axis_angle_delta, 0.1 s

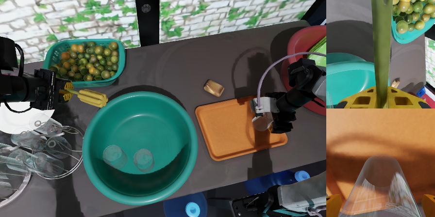R 277 -428 76, 0 6 -100, 97 -24 -1, 84. L 433 216 241, 41 -39 -83, 76 -36 54, 6. Camera 103 9 700, 42 -9 -90, -21 -98 0

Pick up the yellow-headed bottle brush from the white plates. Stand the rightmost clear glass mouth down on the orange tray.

right position: 0.2 -0.1 0.8; rotation: -0.41 -0.90 0.15 0.4; gripper: 8.4
left position: 0.0 0.0 0.0; gripper: 0.0
